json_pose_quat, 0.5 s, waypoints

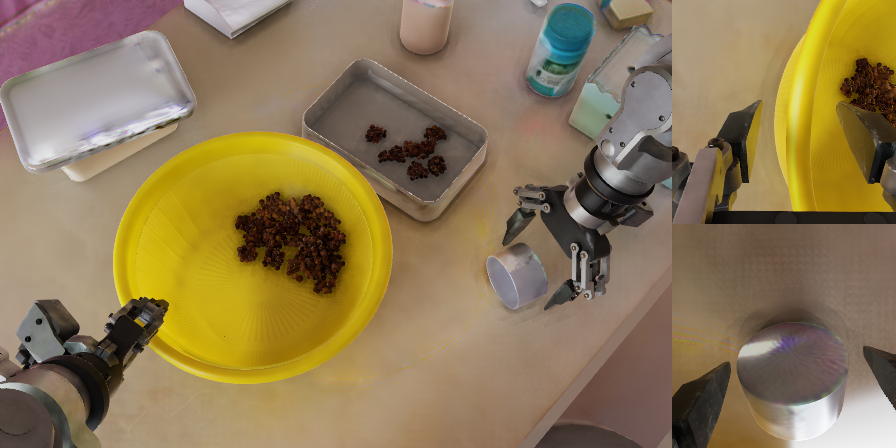R 242 -217 32, 11 32 -94, -94 34 1, 88. L 478 127 89, 34 -54 -77, 0 -82 57, 50. Camera 139 200 853, 33 -34 -88, -72 -70 0
{"right": {"position": [0.242, -0.217, 0.032], "rotation": [0.140, -0.565, 0.807, 0.102], "gripper": 0.088}, "left": {"position": [0.478, 0.127, 0.089], "rotation": [0.296, 0.939, 0.050, 0.167], "gripper": 0.050}}

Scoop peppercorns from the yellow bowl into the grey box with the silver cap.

{"right": {"position": [0.238, -0.234, 0.111], "rotation": [0.141, -0.565, 0.807, 0.100]}, "left": {"position": [0.461, 0.154, 0.164], "rotation": [0.298, 0.938, 0.050, 0.168], "gripper": 0.051}}
